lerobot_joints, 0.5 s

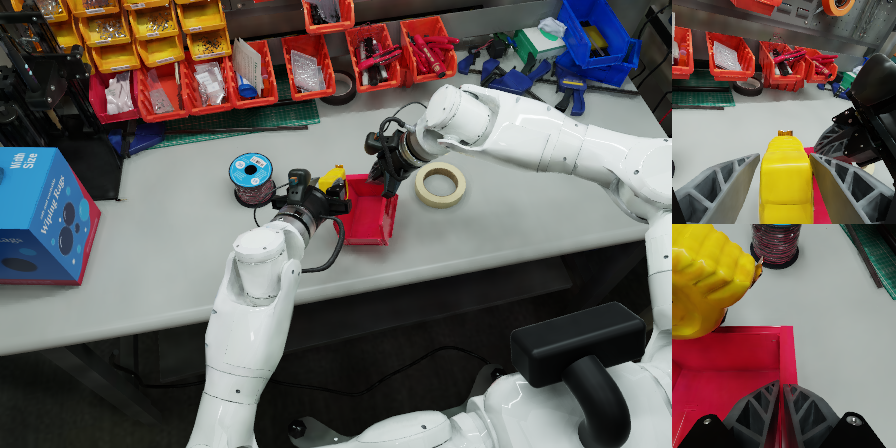R joints 16 -72 -17 -69 81 49 24, 573 66 112, 30 42 -86, 89 -44 9, 2. L joints 67 -27 -79 -116 -91 46 8, 538 169 188, 73 -54 -42, -48 -84 25, 38. Camera -74 314 1072, 50 -13 -85, -26 -96 -1
{"right_j1.pos": 15.6, "right_j2.pos": -72.2, "right_j3.pos": -16.7, "right_j4.pos": -68.7, "right_j5.pos": 81.4, "right_j6.pos": 49.0, "right_j7.pos": 23.6, "right_grip.pos": 3, "left_j1.pos": 67.5, "left_j2.pos": -27.4, "left_j3.pos": -79.4, "left_j4.pos": -115.8, "left_j5.pos": -90.8, "left_j6.pos": 46.3, "left_j7.pos": 8.3, "left_grip.pos": 47}

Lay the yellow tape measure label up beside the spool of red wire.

{"right_j1.pos": 15.1, "right_j2.pos": -47.5, "right_j3.pos": -19.5, "right_j4.pos": -83.6, "right_j5.pos": 86.9, "right_j6.pos": 33.5, "right_j7.pos": 16.9, "right_grip.pos": 0, "left_j1.pos": 50.1, "left_j2.pos": -27.6, "left_j3.pos": -56.2, "left_j4.pos": -113.0, "left_j5.pos": -57.5, "left_j6.pos": 44.2, "left_j7.pos": -2.3, "left_grip.pos": 0}
